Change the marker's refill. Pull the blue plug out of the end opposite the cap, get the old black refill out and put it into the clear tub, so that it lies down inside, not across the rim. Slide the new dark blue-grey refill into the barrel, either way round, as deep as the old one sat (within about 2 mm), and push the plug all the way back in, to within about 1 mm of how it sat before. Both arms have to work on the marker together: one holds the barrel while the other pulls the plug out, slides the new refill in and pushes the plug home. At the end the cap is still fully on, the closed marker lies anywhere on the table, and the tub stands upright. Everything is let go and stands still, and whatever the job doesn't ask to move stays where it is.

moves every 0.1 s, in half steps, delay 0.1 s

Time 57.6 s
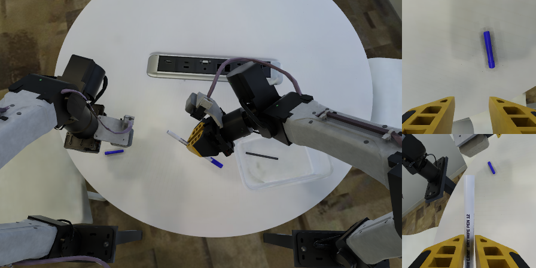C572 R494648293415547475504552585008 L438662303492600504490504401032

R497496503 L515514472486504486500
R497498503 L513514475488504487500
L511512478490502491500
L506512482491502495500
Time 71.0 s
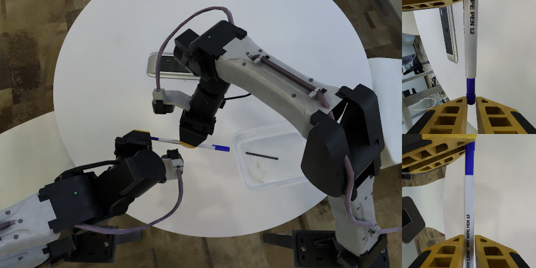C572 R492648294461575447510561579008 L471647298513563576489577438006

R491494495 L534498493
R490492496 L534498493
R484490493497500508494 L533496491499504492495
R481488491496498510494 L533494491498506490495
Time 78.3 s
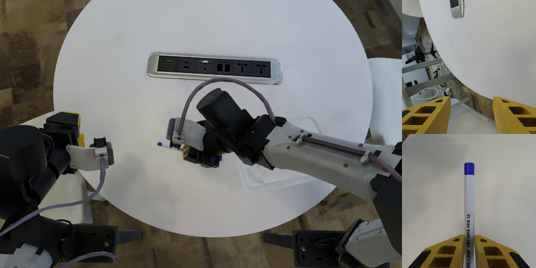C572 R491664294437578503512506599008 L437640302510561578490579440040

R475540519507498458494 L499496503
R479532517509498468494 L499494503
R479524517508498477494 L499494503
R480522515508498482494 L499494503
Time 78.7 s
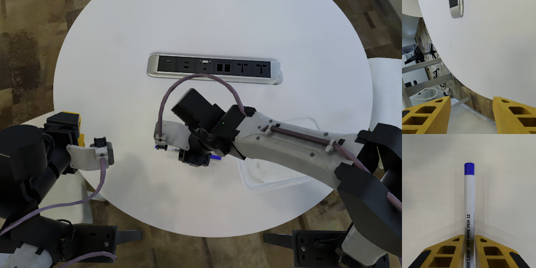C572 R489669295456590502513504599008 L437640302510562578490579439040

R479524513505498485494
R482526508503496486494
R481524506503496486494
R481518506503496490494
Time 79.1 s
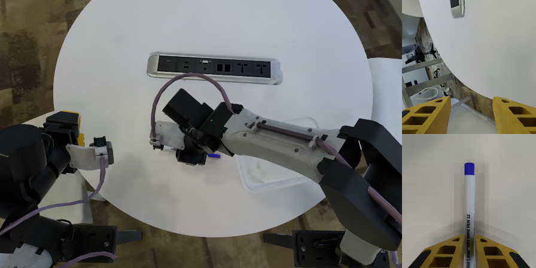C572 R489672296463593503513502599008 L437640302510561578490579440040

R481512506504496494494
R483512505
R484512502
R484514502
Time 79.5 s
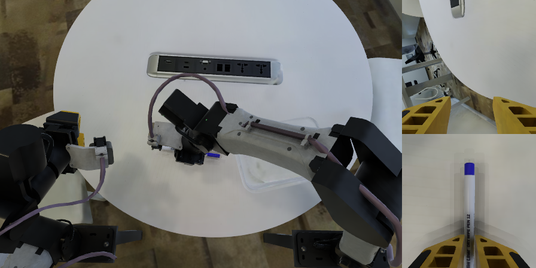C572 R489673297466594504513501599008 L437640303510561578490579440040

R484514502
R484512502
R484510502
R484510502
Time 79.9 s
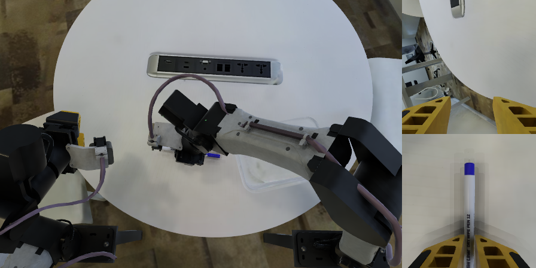C572 R489674297466594503513501599008 L437639303510561578490579440040

R484510502
R486508502
R491506499
R497506497
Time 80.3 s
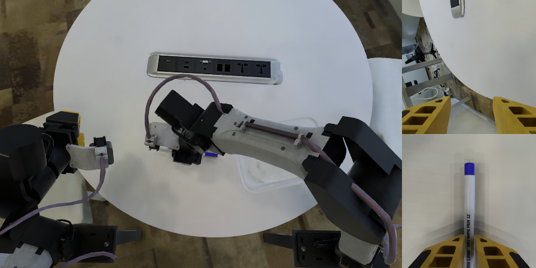C572 R487674297466594504513500599008 L437639303510561578490579440040

R498506496
R498506496
R499506498
R499506498
R501504497
R501504497
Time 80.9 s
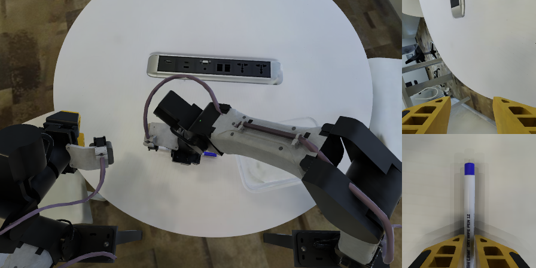C572 R487674298467594505512499599008 L437639303510561578490579440040

R501504497
R501502497
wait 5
R501502497498500501520
R501502497498500501520
R502498499500502500514
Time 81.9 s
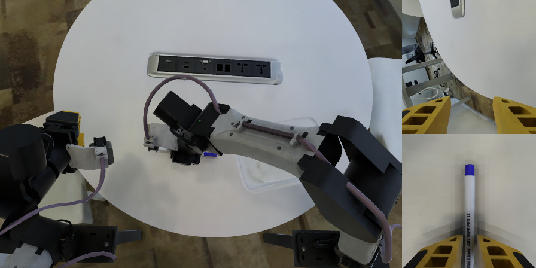C572 R486675297466594503511500599019 L437639303510561578490579440040

R503496503
R503496503
R503498503
R503498503
R503498503
R503480503502502499505
R503462503502502499505
R503428503502502499507
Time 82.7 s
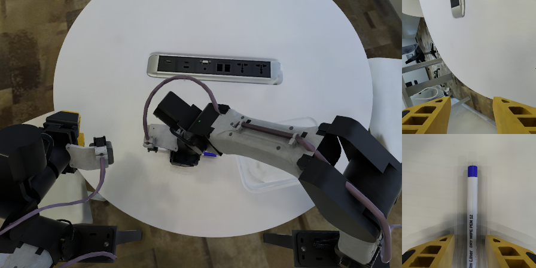C572 R486675297467594502511501599030 L437639303510561578490579440040

R497396508503502503505
R481360517509502511507
R471334523511500517505
R472366520511500517500
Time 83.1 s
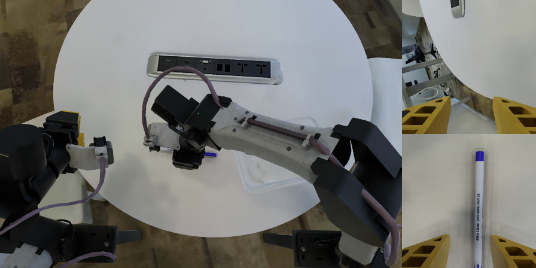C572 R490666295474596499512504599039 L437639303510561578490579440040

R477412518511500517500
R489452509506500510500
R493464505505500507500
R493464505505500507500
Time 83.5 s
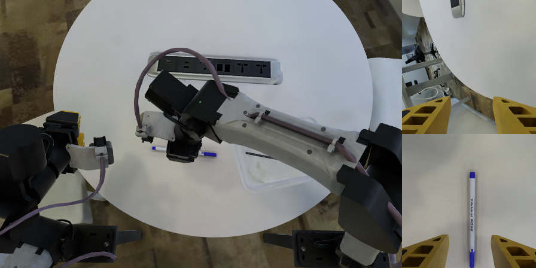C572 R487657297470595502511502599040 L437639303510561578490579440040

R493464505505500507500
R492464506506500508500
R492468506506500508500
R495478504502500506500
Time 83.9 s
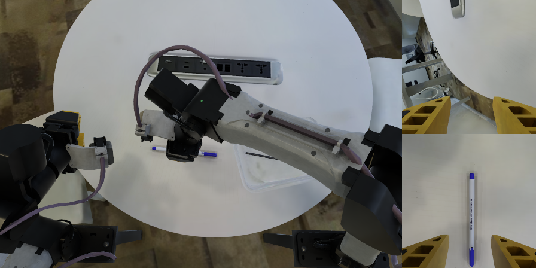C572 R487655297468595503511501599040 L437639303510561578490579440040

R497492503
hold
R502504499
R502504499
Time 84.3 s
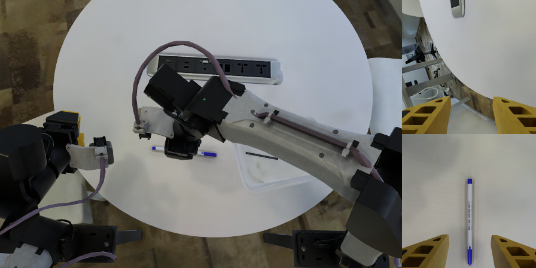C572 R486652297466594504511500599040 L437639303510561578490579440040

R502504499
R499504498
R499504498
R499504498
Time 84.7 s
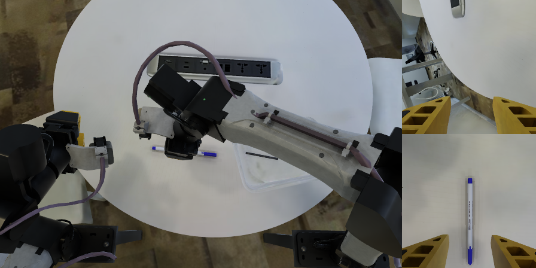C572 R486652297466594504511500599040 L437639303510561578490579440040

R499504498
R499504498
R499504498
R499504498
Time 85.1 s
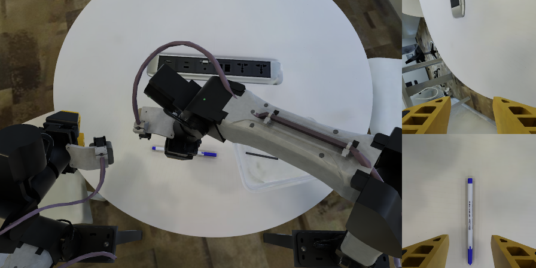C572 R486652297466594504511500599040 L437639303510561578490579440040

R499504498
hold
hold
hold
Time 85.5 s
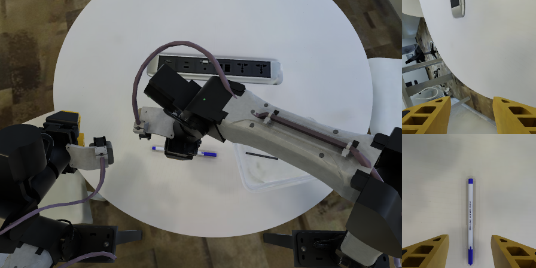C572 R486652297466594504511500599040 L437639303510561578490579440040

done
